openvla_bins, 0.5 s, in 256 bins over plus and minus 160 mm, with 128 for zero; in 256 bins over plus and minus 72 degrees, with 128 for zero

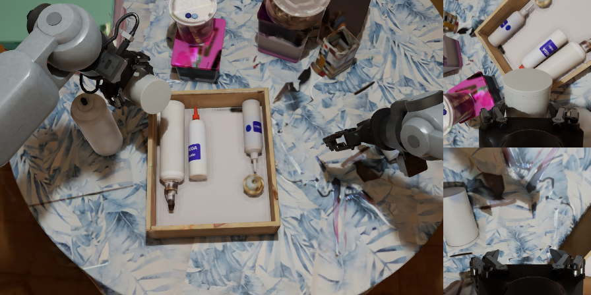R 264 -32 1033, -22 -2 98, -91 38 -20, 89. L -164 -122 972, 26 15 95, -52 85 1, 72. Camera 1066, 0 -38 -93

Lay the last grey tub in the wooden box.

219 127 135 126 129 118 255 180 218 125 143 118 180 88
